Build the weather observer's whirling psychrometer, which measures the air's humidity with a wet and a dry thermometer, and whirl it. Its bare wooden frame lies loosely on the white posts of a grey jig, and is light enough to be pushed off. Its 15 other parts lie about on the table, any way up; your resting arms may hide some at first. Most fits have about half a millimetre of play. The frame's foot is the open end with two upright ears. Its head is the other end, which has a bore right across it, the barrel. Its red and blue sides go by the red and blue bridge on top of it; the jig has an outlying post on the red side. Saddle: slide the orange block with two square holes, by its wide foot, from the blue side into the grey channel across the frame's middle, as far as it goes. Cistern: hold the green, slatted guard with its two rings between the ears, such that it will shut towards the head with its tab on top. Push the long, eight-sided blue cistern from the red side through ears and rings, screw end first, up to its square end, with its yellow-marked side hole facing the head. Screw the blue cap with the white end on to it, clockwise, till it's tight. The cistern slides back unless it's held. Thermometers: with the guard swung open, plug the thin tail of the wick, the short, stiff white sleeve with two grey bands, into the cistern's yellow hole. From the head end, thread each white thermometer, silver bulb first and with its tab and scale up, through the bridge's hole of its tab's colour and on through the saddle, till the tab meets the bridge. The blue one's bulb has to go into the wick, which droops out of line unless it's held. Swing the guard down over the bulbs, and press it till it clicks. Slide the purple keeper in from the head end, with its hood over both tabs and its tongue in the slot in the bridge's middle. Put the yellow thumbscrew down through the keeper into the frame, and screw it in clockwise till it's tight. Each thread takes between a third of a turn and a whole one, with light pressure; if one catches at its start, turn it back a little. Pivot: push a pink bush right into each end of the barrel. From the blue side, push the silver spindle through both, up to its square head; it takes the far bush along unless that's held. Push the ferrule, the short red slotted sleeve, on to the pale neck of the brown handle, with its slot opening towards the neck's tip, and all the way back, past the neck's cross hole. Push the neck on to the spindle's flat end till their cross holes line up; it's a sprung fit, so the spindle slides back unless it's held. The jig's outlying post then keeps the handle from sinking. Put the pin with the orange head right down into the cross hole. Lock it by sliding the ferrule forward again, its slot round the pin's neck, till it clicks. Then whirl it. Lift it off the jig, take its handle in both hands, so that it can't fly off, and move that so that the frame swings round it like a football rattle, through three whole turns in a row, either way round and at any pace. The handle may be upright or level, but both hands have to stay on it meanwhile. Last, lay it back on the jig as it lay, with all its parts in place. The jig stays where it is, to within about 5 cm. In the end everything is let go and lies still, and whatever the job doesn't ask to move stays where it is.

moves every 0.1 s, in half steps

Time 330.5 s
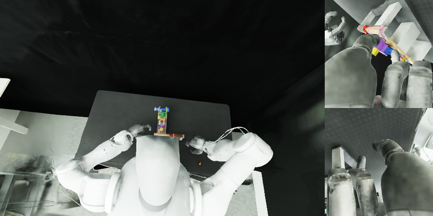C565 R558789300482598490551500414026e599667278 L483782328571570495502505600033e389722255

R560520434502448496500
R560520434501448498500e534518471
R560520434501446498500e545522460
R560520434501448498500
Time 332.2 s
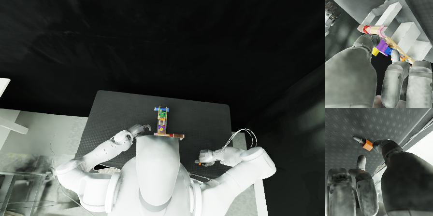C565 R578807278493598483591499459026e610685268 L483782327571570495502505600033e389722255

R498520495
R499516497e509520484
R498512499e512518481
R502512496
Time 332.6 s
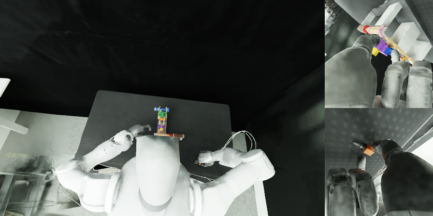C565 R578810278493598483591499459026e611688266 L483782327571570495502505600033e389722255

R501506498
hold
hold
hold
R498502499502500501490
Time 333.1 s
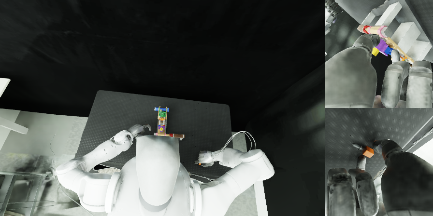C565 R578811278493598483591499459023e611689266 L483782327571570495502505600033e389722255

R499504497502500501490
R499504497
R498504499
R498504499
